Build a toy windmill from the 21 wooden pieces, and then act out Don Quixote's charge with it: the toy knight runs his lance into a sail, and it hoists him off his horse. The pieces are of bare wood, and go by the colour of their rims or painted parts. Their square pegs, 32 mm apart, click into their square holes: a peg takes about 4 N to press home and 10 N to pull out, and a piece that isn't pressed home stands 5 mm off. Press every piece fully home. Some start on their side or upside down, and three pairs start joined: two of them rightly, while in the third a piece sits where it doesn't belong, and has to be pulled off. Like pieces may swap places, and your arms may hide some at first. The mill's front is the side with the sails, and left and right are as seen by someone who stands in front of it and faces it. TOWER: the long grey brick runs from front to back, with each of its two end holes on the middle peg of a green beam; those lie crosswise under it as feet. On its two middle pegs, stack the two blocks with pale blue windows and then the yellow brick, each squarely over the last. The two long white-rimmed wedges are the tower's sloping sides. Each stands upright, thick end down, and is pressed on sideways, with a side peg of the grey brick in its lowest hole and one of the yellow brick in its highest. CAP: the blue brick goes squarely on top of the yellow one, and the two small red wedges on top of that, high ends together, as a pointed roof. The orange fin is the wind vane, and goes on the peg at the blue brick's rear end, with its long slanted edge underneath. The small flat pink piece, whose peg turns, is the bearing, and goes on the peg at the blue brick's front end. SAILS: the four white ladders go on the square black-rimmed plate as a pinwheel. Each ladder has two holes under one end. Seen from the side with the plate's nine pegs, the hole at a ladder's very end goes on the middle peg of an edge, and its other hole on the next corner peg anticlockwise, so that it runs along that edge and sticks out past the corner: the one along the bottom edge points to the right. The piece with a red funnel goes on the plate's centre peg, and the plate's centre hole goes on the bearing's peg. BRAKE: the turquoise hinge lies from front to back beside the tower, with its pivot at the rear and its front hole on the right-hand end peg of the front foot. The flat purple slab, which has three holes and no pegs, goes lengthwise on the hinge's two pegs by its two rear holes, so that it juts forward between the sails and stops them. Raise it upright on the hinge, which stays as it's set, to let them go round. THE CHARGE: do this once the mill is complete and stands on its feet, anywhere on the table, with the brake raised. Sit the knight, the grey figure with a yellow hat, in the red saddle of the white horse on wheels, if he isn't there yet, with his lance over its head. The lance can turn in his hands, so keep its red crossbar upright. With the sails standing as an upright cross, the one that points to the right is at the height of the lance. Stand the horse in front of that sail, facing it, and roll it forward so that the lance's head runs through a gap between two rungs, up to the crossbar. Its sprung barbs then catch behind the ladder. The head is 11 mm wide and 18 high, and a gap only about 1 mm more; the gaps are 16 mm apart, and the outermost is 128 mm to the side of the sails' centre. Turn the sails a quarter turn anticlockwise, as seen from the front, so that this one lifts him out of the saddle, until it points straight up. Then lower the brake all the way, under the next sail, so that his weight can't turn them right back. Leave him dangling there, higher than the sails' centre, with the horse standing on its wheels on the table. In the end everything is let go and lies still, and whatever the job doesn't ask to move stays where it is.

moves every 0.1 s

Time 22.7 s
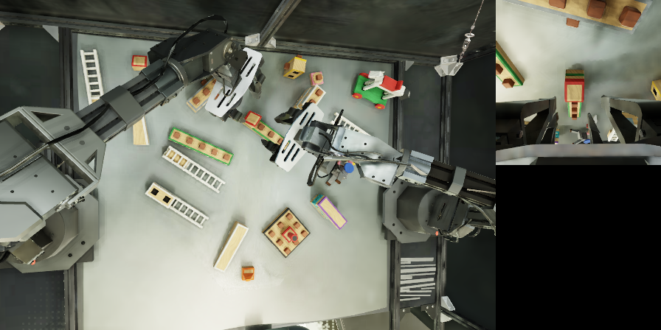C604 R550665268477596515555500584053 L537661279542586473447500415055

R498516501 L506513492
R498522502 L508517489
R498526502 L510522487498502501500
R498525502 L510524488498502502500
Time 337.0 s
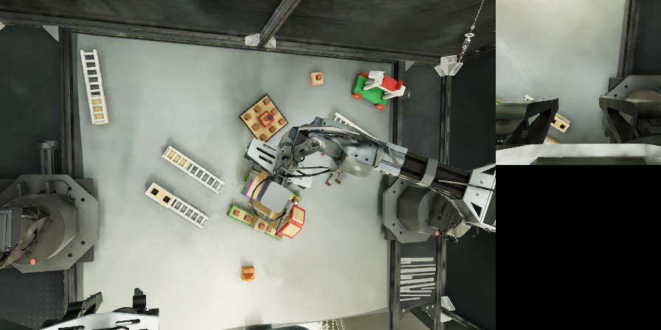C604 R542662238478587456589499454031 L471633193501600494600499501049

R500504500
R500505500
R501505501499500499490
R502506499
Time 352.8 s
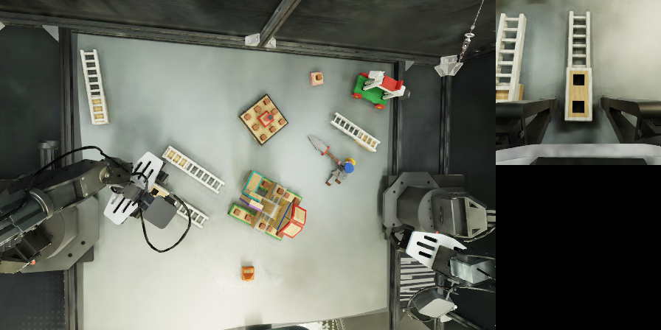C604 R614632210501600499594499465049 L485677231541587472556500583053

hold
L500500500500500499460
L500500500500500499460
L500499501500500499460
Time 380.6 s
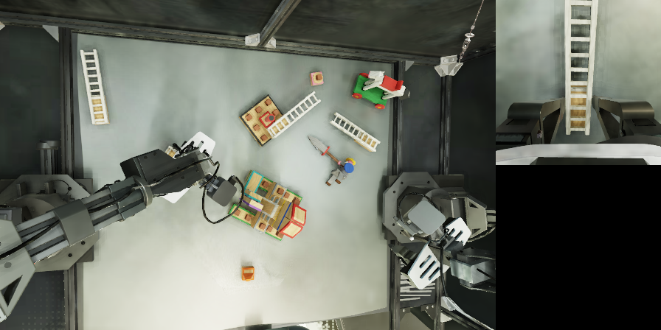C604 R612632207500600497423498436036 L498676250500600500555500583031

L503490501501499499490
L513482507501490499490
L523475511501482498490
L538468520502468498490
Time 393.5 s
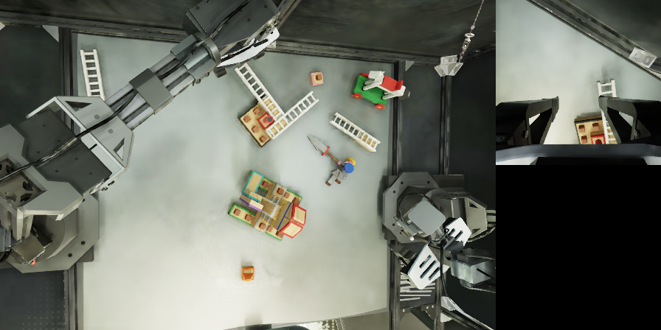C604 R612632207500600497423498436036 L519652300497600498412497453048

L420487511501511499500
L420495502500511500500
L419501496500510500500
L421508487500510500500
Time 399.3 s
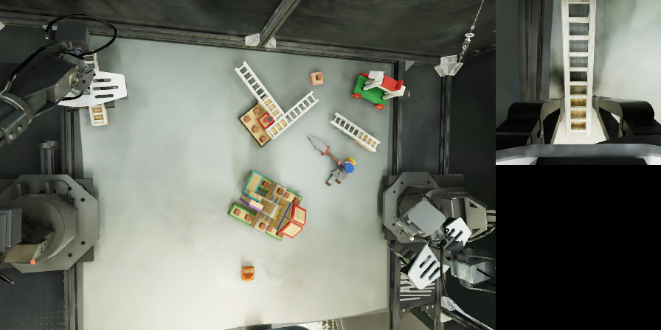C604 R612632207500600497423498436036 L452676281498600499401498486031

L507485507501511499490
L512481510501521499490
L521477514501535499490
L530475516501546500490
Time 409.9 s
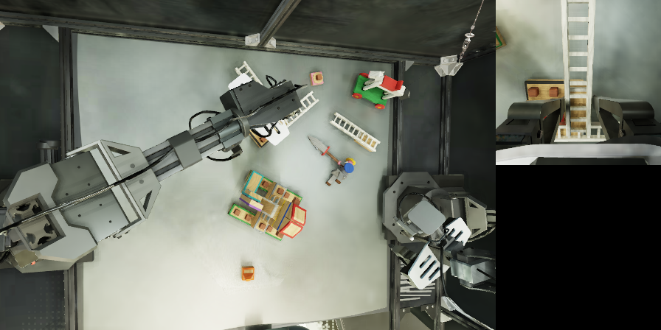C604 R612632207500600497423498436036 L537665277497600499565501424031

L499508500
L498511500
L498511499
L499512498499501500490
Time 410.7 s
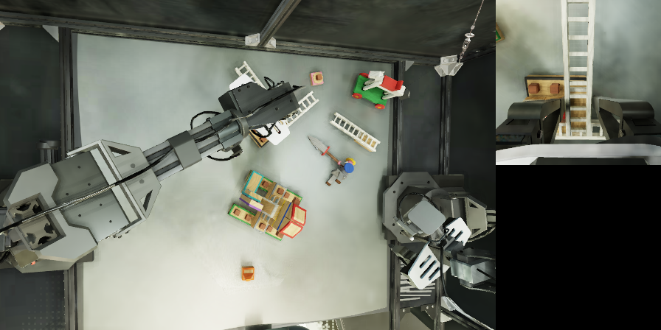C604 R612632207500600497423498436036 L539666277500600500565500424031

L501513497
L500512496
L498511496
L498510496
L497511496
L497511496
L498510497
L500500500500500500490
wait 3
L499500500
L498500500
L496498499499500502490
L493497499499500503490
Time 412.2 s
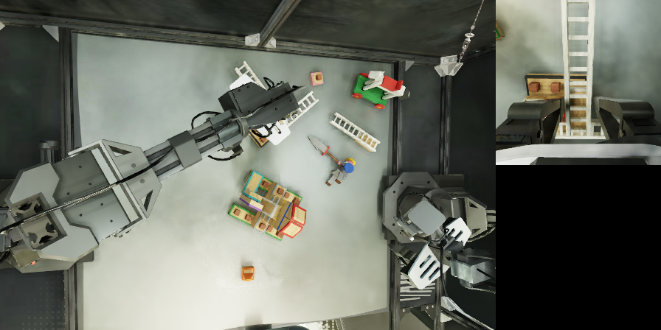C604 R612632207500600497423498436036 L539667277501600500565499424031

L492495499499500504490
L492494500499500504490
L494493502
L497493503500500501490
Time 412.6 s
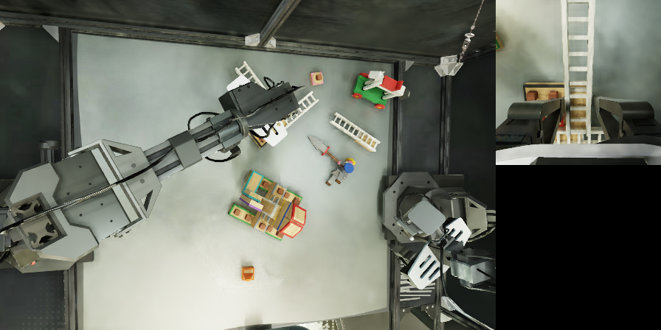C604 R612632207500600497423498436036 L536667276496600498565501424031

L499494503
L501494503
L501494503
L502494504
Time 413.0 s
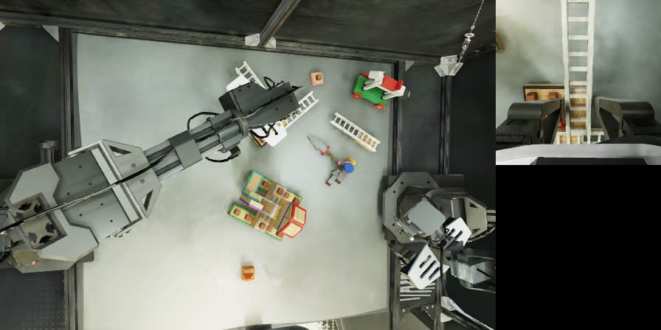C604 R612632207500600497423498436036 L536666276495600497565501424031

L502494504
L502494502
L500497502
L500497501
L500497501
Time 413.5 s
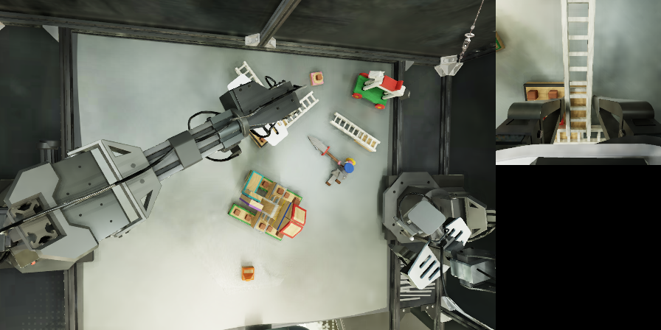C604 R612632207500600497423498436036 L536666276495600498565501424031

L500498500
hold
hold
hold
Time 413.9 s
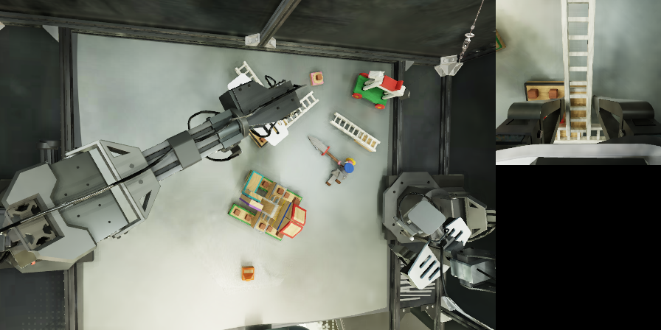C604 R612632207500600497423498436036 L537665277496600498565501424031

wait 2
L500502500
L500503500
L500506500
L499508500
L499511499
L499511499
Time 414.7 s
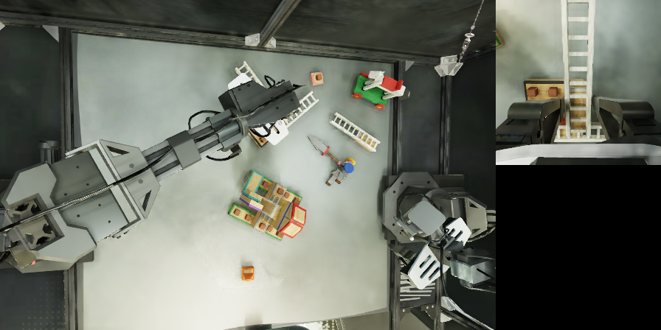C604 R612632207500600497423498436036 L537665277497600499565501424031

L501512498499500500490
L502513498
L503513497499500500490
L504514497500500499490
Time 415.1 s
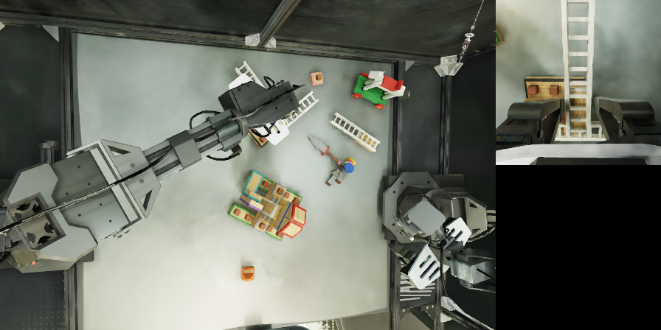C604 R612632207500600497423498436036 L539666277500600500565500424031

L504512498
L502512496
L500511495
L499510496
L499510496
L499510495
L499509496
L500500500500500500490
L500500500
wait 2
L500500499
L499499500
L497499499499500502490
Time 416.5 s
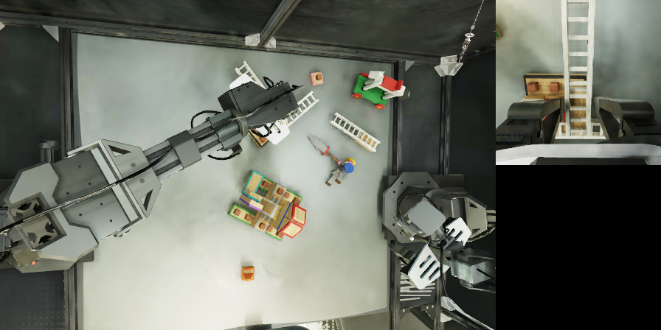C604 R612632207500600497423498436036 L539667278501600500565499424031

L495497499
L493496499499500503490
L492495499499500504490
L493494500499500503490
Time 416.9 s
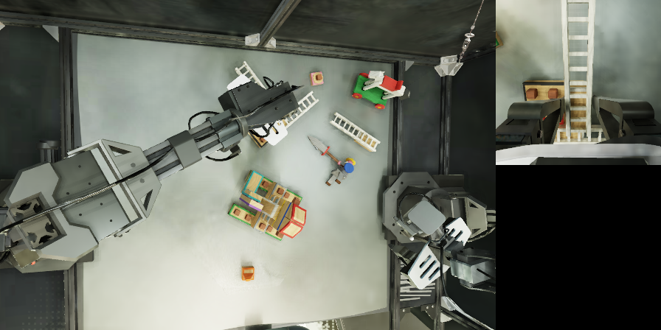C604 R612632207500600497423498436036 L537667276497600498565501424031

L494493501499500503490
L497492503
L498493503
L500495503
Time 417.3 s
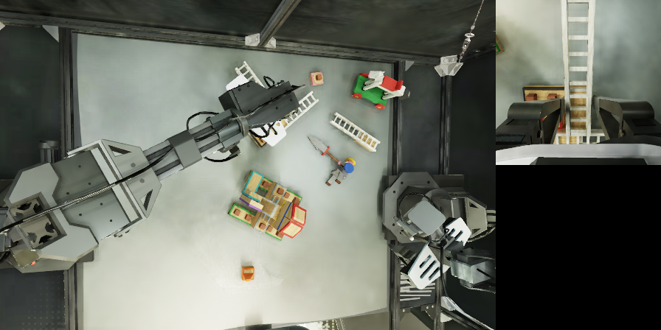C604 R612632207500600497423498436036 L535666276494600497565502424031

L501494504
L501494503
L501494503
L500495504
L501495503
L501496502
L500498500
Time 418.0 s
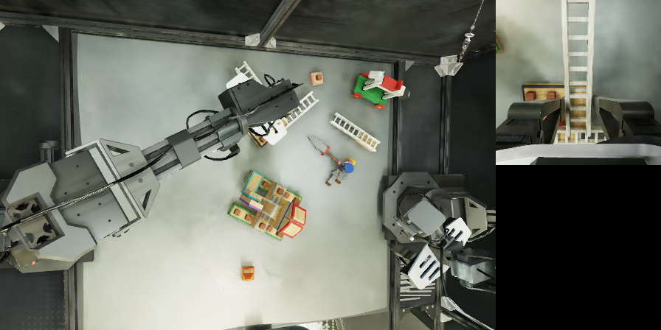C604 R612632207500600497423498436036 L535665277495600497565502424031

hold
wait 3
L500502499
L500502499
L500504498500500499490
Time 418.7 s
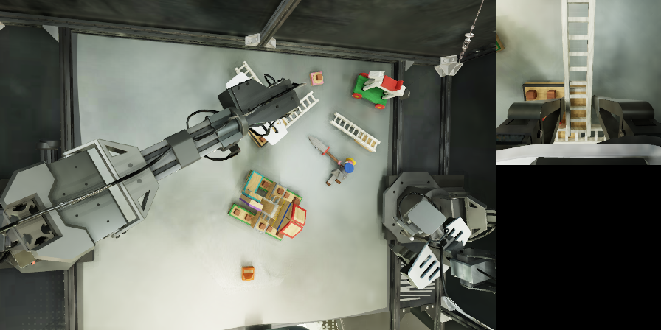C604 R612632207500600497423498436036 L536665277495600498565501424031

L501505498501500498490
L501506497501500497490
L502506496501500496490
L501506495501500496490
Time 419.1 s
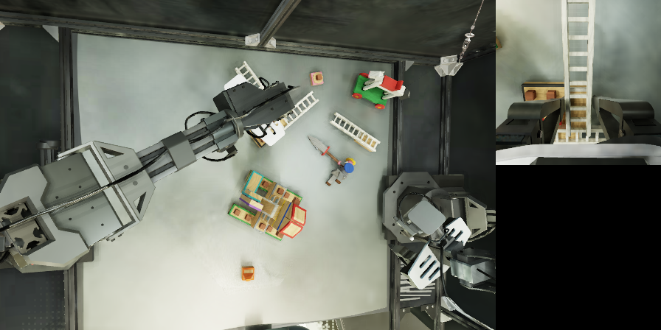C604 R612632207500600497423498436036 L536666277499600500565500424031

L501506495501500497490
L501505495
L502504495
L502503495
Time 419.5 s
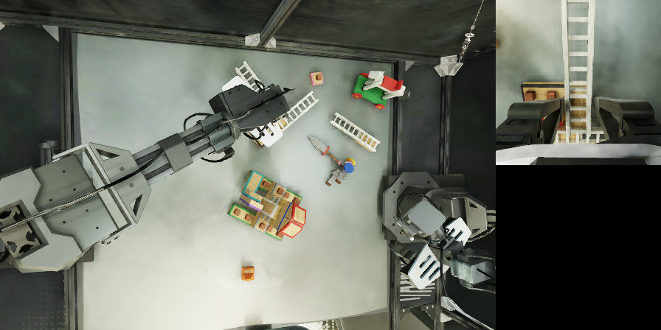C604 R612632207500600497423498436036 L536667277501600501565499424031

L501502495
L501502495
L501502495
L501502496
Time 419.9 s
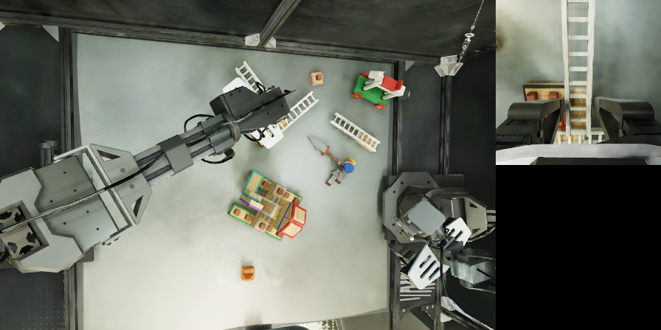C604 R612632207500600497423498436036 L536668276501600500564499423031

L500502497
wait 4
L501500501
hold
L502500501
L503500502
L504501502
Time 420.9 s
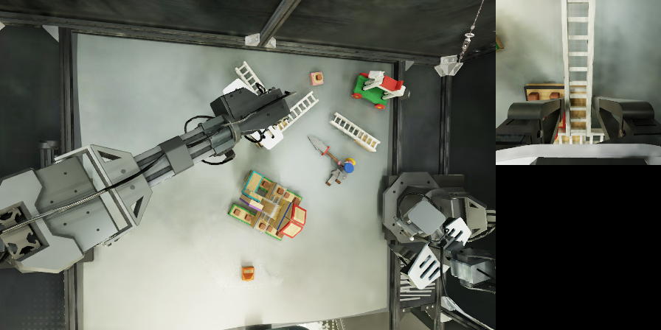C604 R612632207500600497423498436036 L537668275502600500565499424031

L506501503499500501490
L506503503
L505504502
L505504503
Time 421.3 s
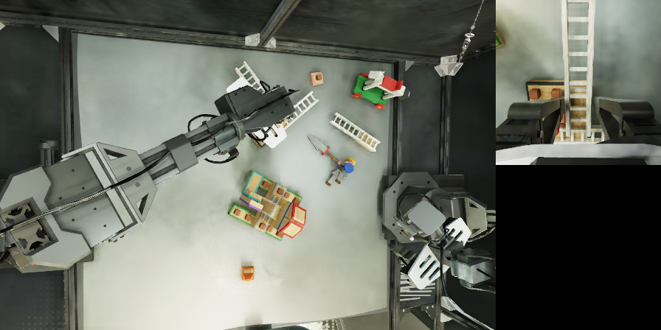C604 R612632207500600497423498436036 L538667276501600500565499424031

L504503503499500501490
L503503502
L502504502
L502504502
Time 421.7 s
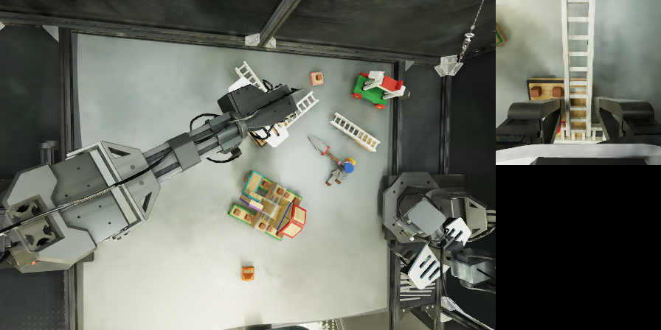C604 R612632207500600497423498436036 L539668276501600499565499424031

L501503502
L501502502
L500502502
L500502502
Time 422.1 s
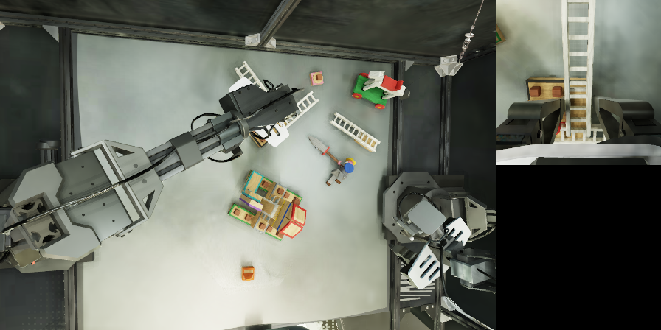C604 R612632207500600497423498436036 L539668276500600499565499424031

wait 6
L500502500
hold
hold
L500501500
hold
hold
hold
hold
L500501501
hold
hold
L500502501
L499503501500499501490
L499504501
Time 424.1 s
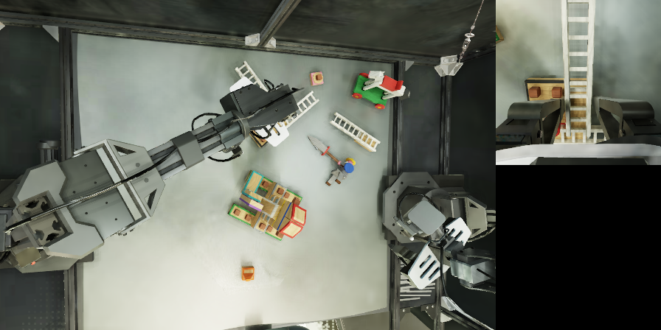C604 R612632207500600497423498436036 L540669276500600499565499424031

L499505500
L499506499
L498503501
L497503502499500501490
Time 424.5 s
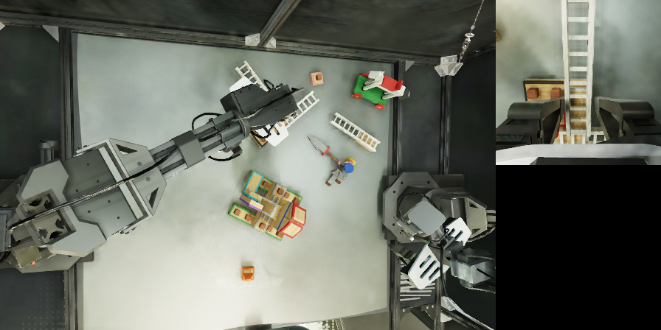C604 R612632207500600497423498436036 L540670277500600499565499424031

L498503499
L500501496
L501500496
L501501498
L500501500
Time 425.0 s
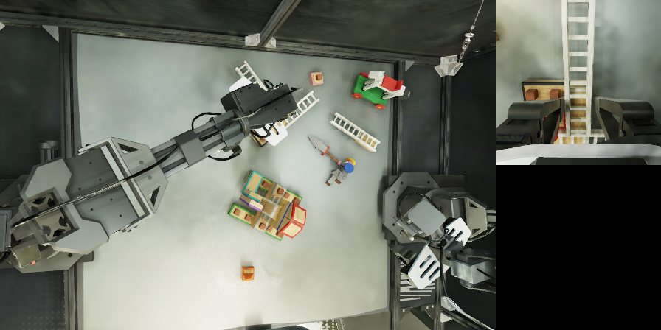C604 R612632207500600497423498436036 L539671277499600498564499424031

L499500500
L497500499500499502490
L498500498
L499500499500499500490
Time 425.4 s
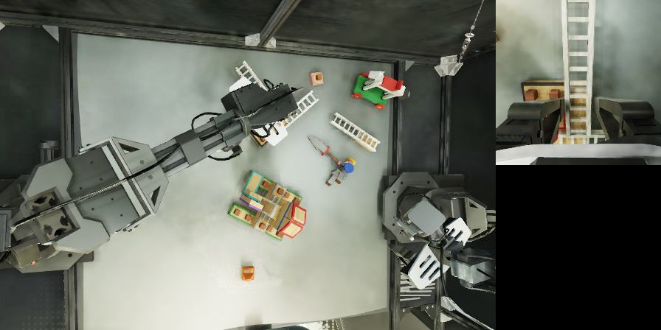C604 R612632207500600497423498436036 L539671277498600498564500424031

L499503499
L497506498499499501490
L495508497
L494510497499499503490
L494512496499500503490
L493515495498500504490
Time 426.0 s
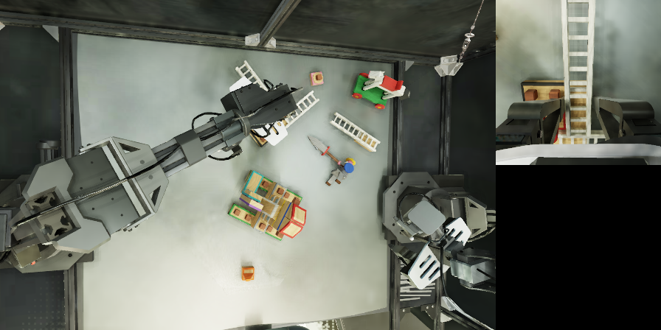C604 R612632207500600497423498436036 L539672277499600498564499424031

L492516496498499504490
L491518496498499504490
L491518494498499504490
L490519494498499505490
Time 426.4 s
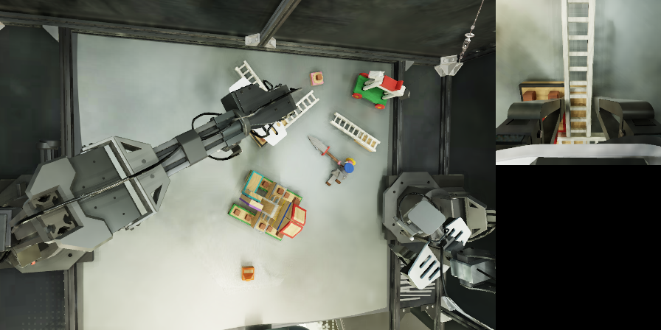C604 R612632207500600497423498436036 L539673277498600498564500424031

L489521494498499505490
L500500500500500500490
hold
L499503499
L499503500
L499503499500500501514
L499503499500500501505
L499503499
hold
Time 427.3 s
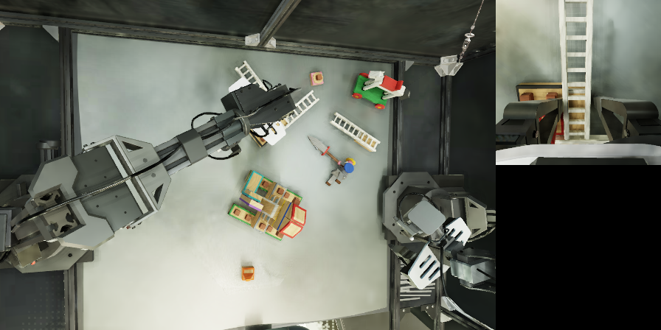C604 R612632207500600497423498436036 L539674277498600498564500424036

hold
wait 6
R496499507500499499500 L500498499
R492497513501498498500 L500495499
R483495530501495496518 L501490499
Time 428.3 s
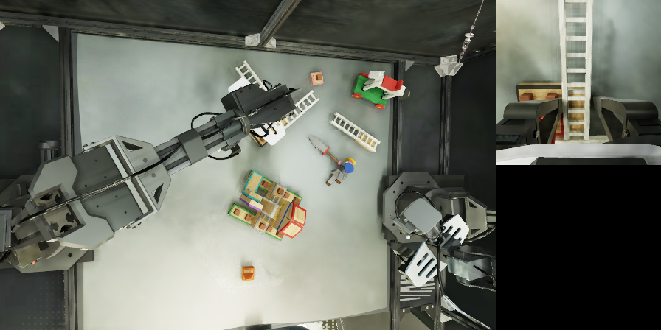C604 R611632210502600498426500433039 L539674277497600498565500424036

R477495544501493495518 L501484500
R476501562499493494511 L502475494500499499500
R478506573498492492500 L504468489501498498500
R488515580497492492500 L505459475501496497500
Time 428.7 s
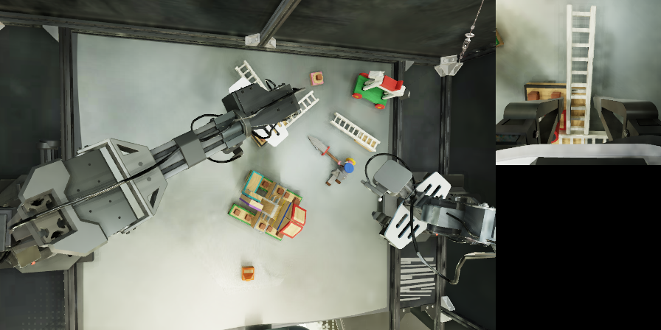C604 R603633231512599498435506424053 L538668275496600497567501426036

R496521580495491493500 L505454461501494497500
R507528577494492494500 L500451444501492498500
R514532574493493495500 L495452434500490499500
R519532563493494497500 L488453429500489498500
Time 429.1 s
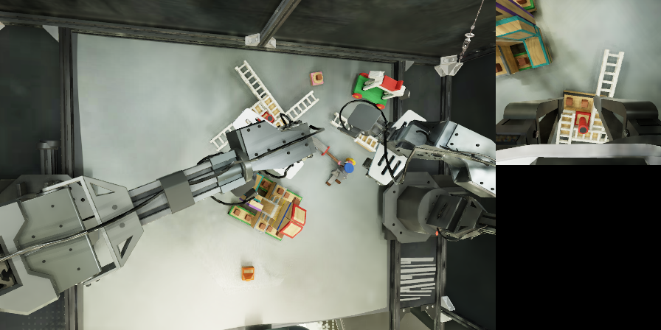C604 R606645257522597491446505416053 L538652257499600498576500435036

R522531554493495499500 L482456428499488499500
R518523537495497500500 L474460428499488499500
R514516526497498500500 L469464430499488499500
R506506513 L462468432499487499500
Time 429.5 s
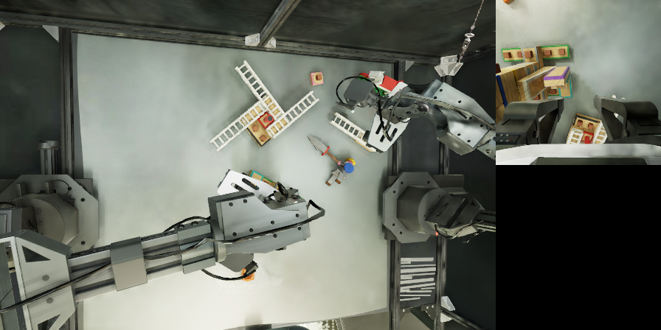C604 R613653269525596486450500413053 L530638232501600498586498449036

R501501507 L457471434499486499500
R499498503 L449476438499486500500
R499496504 L444480441499486500500
R500496503 L438487447498485501500
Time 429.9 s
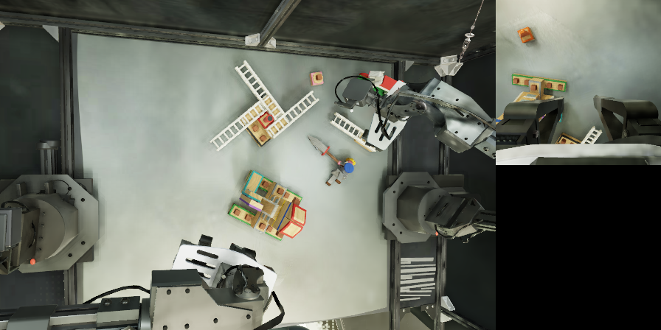C604 R613654270525596486451500413053 L512629211502600497595497468036

R500497503 L434491451498485501500
R500497502 L429499459498484501500
R499497501 L425505465498484501500
R499497501 L431512476498486502500
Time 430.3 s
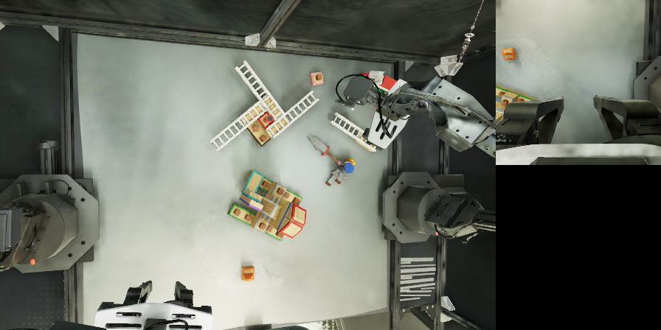C604 R613654270525596486450500413053 L487627197503600495599496489036

R499498500 L439516483499488502500
L456517490499491502500
L470515494500494502500
L485511498500497502500
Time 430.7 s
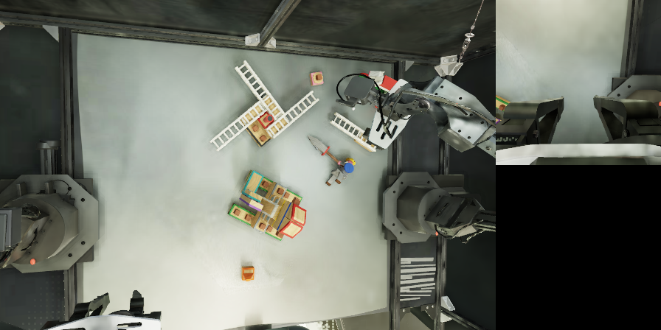C604 R613653271524596486450500413053 L473631193504600494600496500036

L494507499
L498506498
L499505498
L500505498
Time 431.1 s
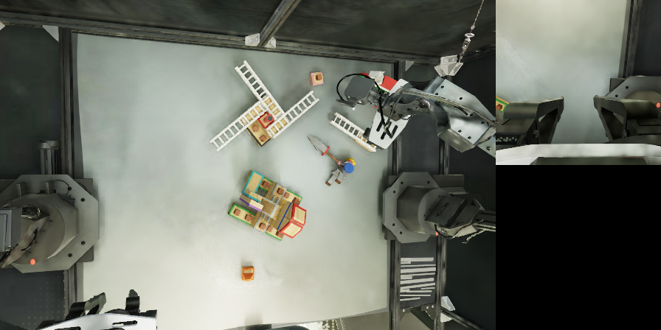C604 R613653271524596486450500413053 L471631193503600493600497501036

L500504498
L500503499
L500502499
hold
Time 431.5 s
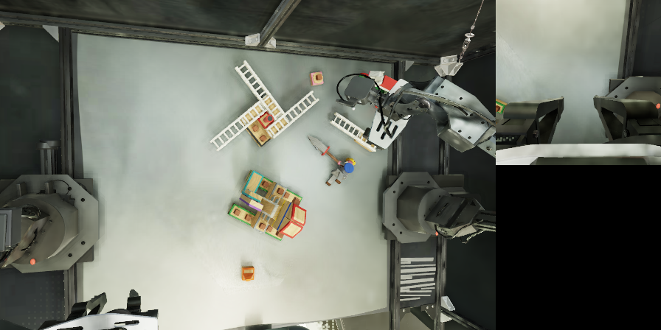C604 R613653271524596486450500413053 L471632193502600494600498501036

hold
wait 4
R500504500
R500510500
R500518500
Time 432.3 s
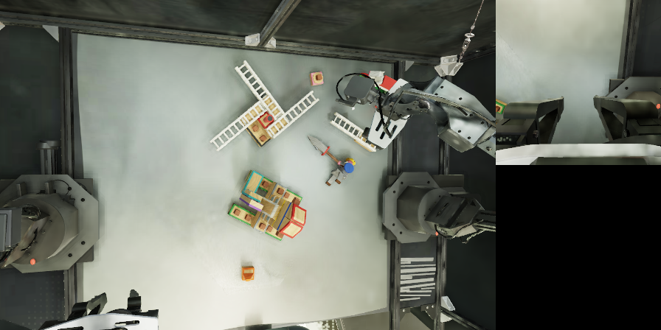C604 R612654271523597487451500413053 L472632193502600494600498501036

R502526499
R504530498
R506531496
R507529496
